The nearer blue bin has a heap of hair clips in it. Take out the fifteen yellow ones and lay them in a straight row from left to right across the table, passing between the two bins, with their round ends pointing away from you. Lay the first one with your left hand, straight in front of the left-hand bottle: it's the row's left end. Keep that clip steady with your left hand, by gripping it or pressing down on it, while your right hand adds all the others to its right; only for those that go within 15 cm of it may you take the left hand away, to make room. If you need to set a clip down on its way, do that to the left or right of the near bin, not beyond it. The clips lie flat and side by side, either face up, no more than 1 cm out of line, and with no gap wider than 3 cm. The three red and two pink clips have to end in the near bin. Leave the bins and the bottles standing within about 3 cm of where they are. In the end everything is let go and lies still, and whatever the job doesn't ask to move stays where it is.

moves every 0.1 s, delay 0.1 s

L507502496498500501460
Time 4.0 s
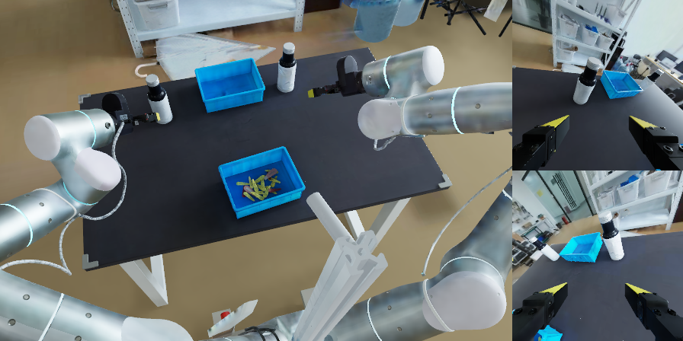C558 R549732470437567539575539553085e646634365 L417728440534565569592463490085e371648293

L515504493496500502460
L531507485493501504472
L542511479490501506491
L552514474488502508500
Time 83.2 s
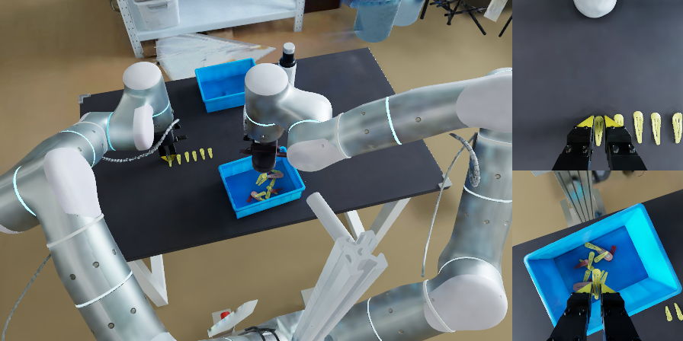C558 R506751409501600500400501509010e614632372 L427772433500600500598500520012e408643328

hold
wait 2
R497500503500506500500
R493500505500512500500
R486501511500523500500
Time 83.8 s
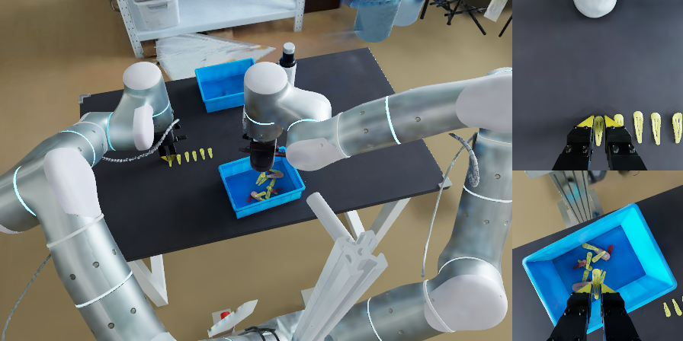C558 R505750409500600500401500515010e613632372 L427772433500600500598500520012e408643328

R481502515500533500500
R476501520501540500500
R473501522501544499500
R472501523501545499500
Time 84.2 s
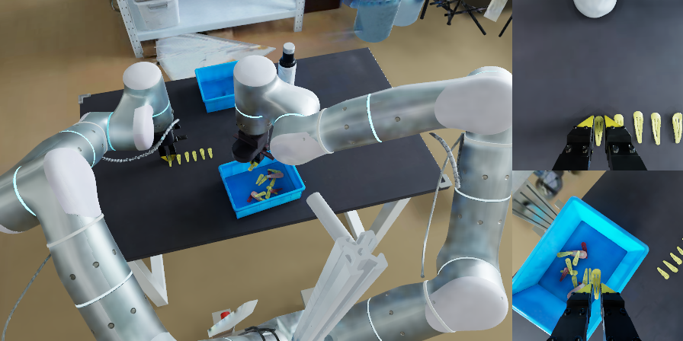C558 R497750415500600499424500565010e603632370 L427772433500600500598500520012e408643328

R471501524501545499500
R472502525501545499500
R472501525502545499500
R472501525502545499500
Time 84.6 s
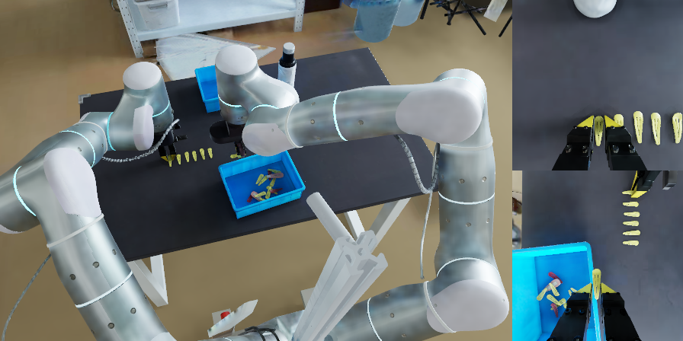C558 R486750423499600498485501599010e586633367 L427772433500600500598500520012e408643328

R471501525501544499500
R472502525501544499500
R472502526502545499500
R474509523502545498500
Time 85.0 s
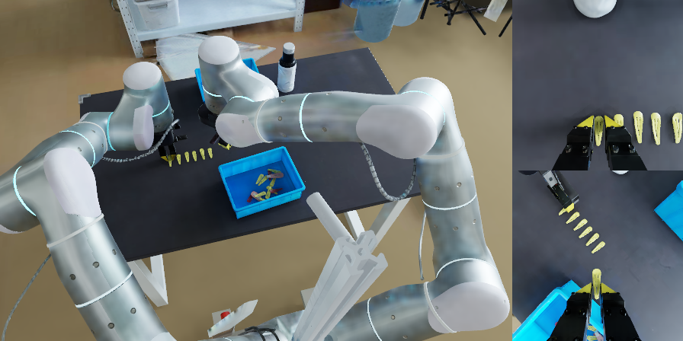C558 R475750431499600498553502584010e570637364 L427772433500600500598500520012e408643328

R476515522502545499500
R486534515502540499500
R495549510501535498500
R502549503500520497500
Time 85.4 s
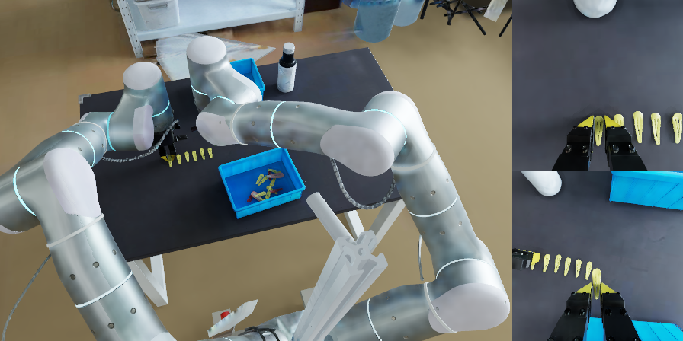C558 R467758437498600500594502534010e556645361 L427772433500600500598500520012e408643328

R504540502501506498500
R503525502
R505519500
R504511501499500499505
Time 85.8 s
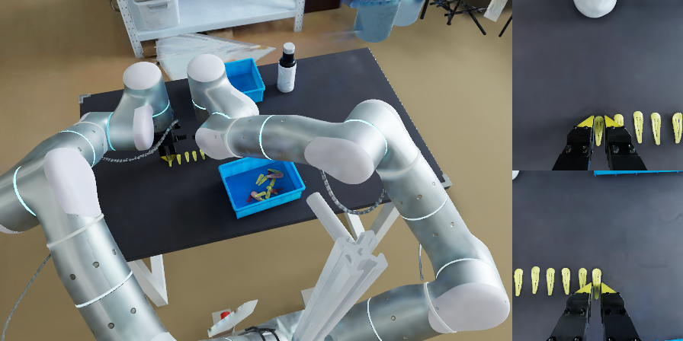C558 R466770437499600500597501523010e550651361 L427772433500600500598500520012e408643328

R504507501499500499505
R502501501
R501498500
hold
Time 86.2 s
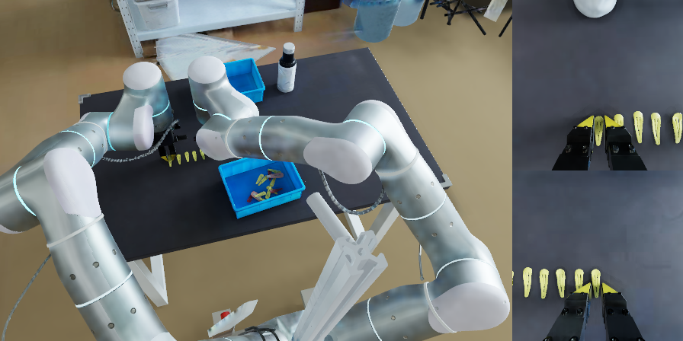C558 R467772438500600500597500523013e550652361 L427772433500600500598500520012e408643328

hold
hold
hold
R501493500
R501486500
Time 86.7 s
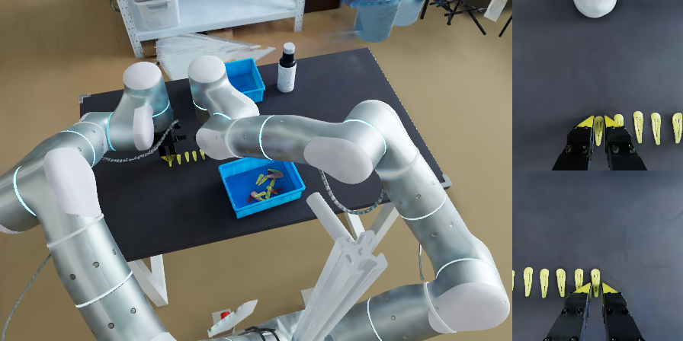C558 R468771438500600499597500523013e550651361 L427772433500600500598500520012e408643328

R499469501501504500500
R499456501501507500500
R507451490501516501500
R518453478501525502500
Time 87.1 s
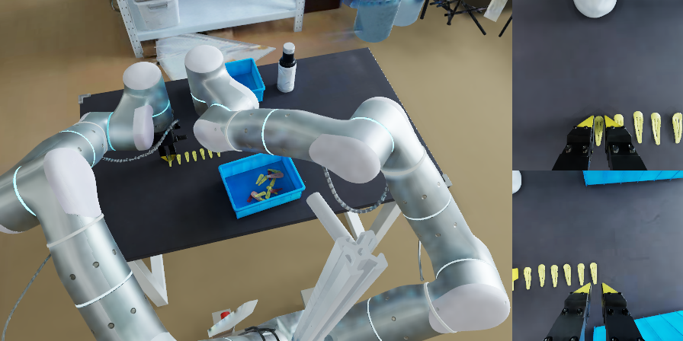C558 R468760436501600499599499513013e553645357 L427772433500600500598500520012e408643328

R533472463501527500521
R541489454501528499521
R548500448500528498511
R549501449500528498500
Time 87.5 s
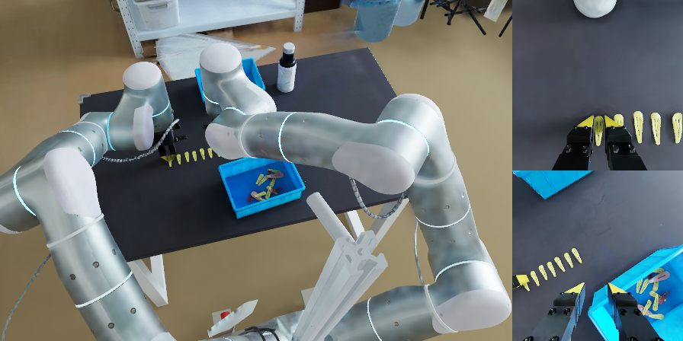C558 R479750422498600500595502469033e559630343 L427772433500600500598500520012e408643328

R544500455500525498500
R539499460500522498500
R529499472501516498500
R520499481501509499500
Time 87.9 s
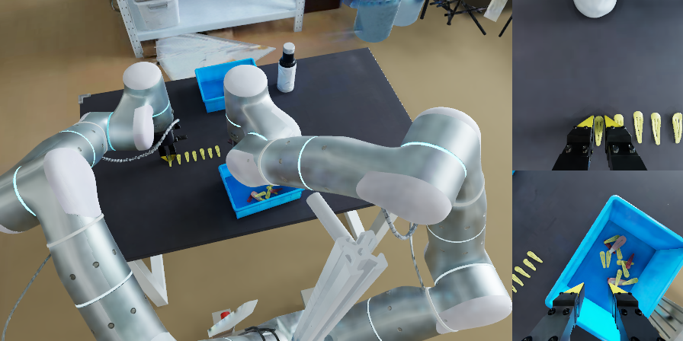C558 R494750405499600499578500437034e564621327 L427772433500600500598500520012e408643328

R510500492501504500500
R506501498
R503501501
R502500501
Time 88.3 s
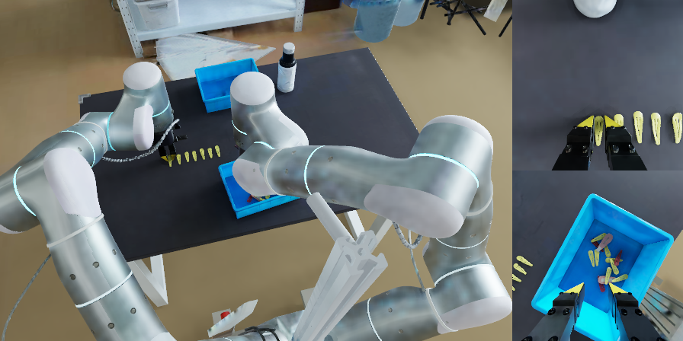C558 R497750401500600500574500433034e565619321 L427772433500600500598500520012e408643328

R502500501
R502500501
hold
hold
hold
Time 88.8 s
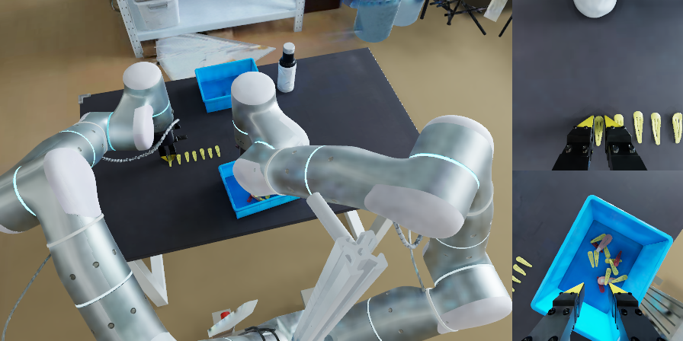C558 R497750401500600500574500433034e565619321 L427772433500600500598500520012e408643328

hold
R502508501500500500480
R503516502500500500480
R508532503499499499489
R511545503
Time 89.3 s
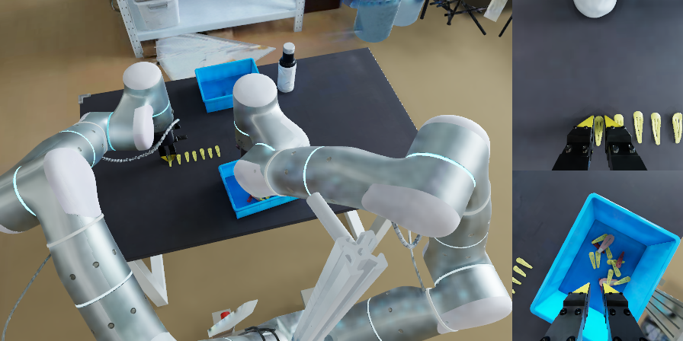C558 R497753402498600501574502433015e564620323 L427772433500600500598500520012e408643328

R510544500
R508537497498500497500
R504525498
R502519500
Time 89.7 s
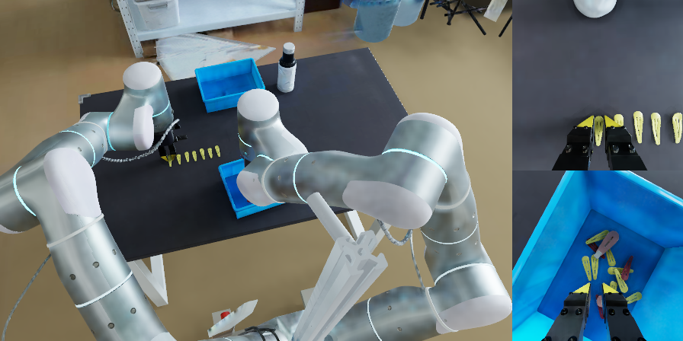C558 R500767403500600500574500433015e558624327 L427772433500600500598500520012e408643328

R504510504
R507505507
R508502509
R509500510
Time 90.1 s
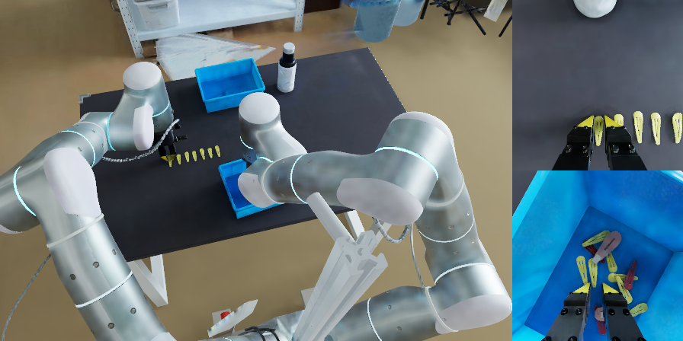C558 R502770405500600500575500434015e557626330 L427772433500600500598500520012e408643328

R507502507
R503503503
R502503501
R501502500
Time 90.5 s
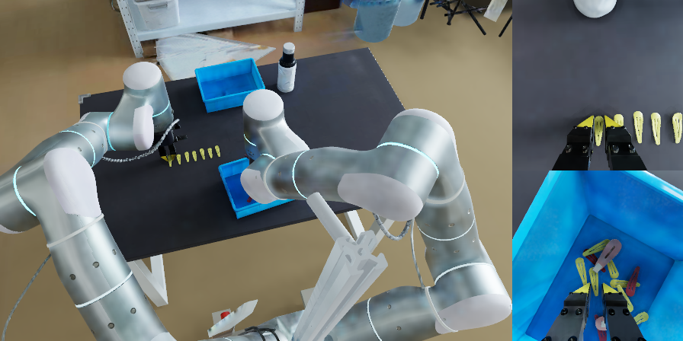C558 R503771407500600500574500433015e557626331 L427772433500600500598500520012e408643328

R501502500500500500493
R501502500500500500493
R501502499
R501502499
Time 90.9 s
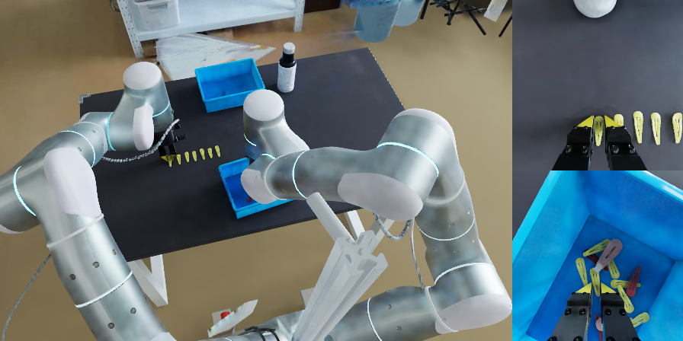C558 R503771407500600500574500433009e557626331 L427772433500600500598500520012e408643328

R501495499
R501489499
R500477500
R497467502
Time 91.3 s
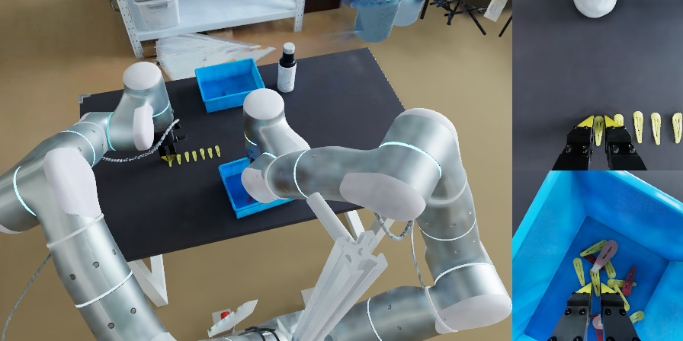C558 R505769406501600499574498433009e559625330 L427772433500600500598500520012e408643328

R496459503
R495454503
R494461504
R493471504
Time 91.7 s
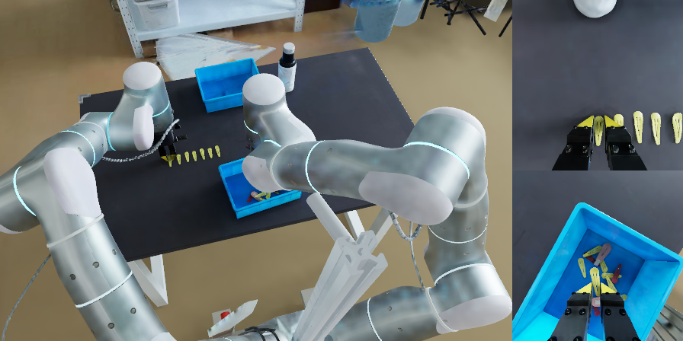C558 R505756406502600499574498433009e565620327 L427772433500600500598500520012e408643328

R496485502
R497492501
R498496501
R498496501
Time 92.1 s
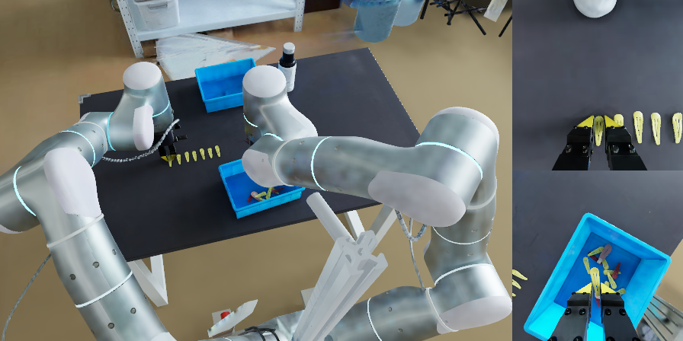C558 R504751406500600499575499433009e568618325 L427772433500600500598500520012e408643328

R498497501
R498497501
R498497501
R499498501
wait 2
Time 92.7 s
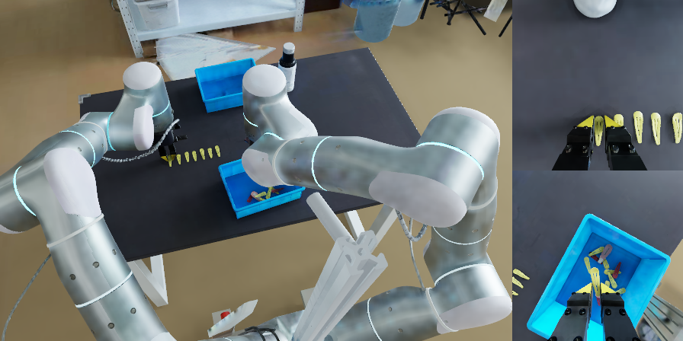C558 R504750407500600500574500433009e568618326 L427772433500600500598500520012e408643328

hold
R494500506500496500500
R488500512500492500500
R476501525500485500500
R467503535500478500500
R457503544499475501500
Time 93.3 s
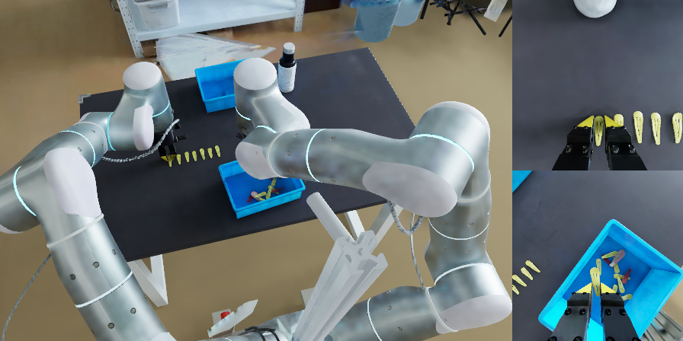C558 R498749414501600501586499449009e566621332 L427772433500600500598500520012e408643328

R452504549499473501500
R450509551499472502500
R450515550499471502500
R467537532499479501500
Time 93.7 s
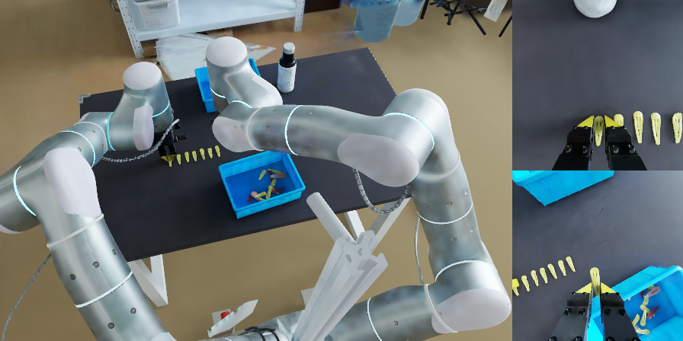C558 R481750433501600501600499490009e561633350 L427772433500600500598500520012e408643328

R482556515499487501500
R497557500498492499500
R501546496498498499500
R501528497
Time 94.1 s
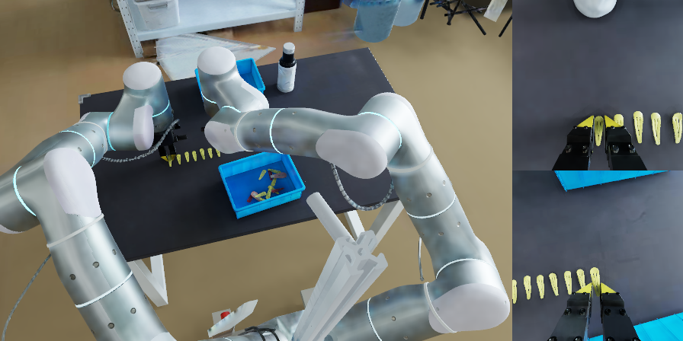C558 R474766439499600501600500508009e555646360 L427772433500600500598500520012e408643328

R501519497
R501511497499499499505
R501506497499499499505
R500501498
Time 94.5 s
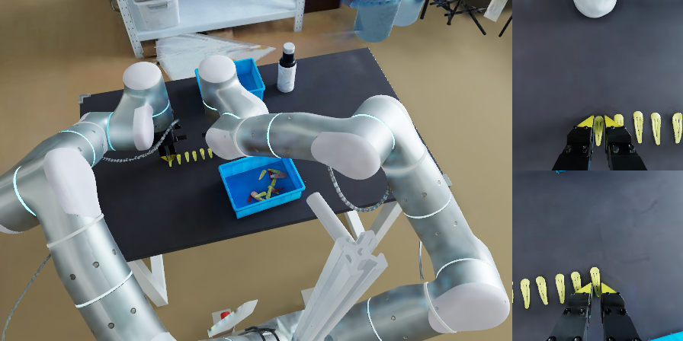C558 R474772439500600500600500508011e553648362 L427772433500600500598500520012e408643328

R500498499
R500498499
hold
hold
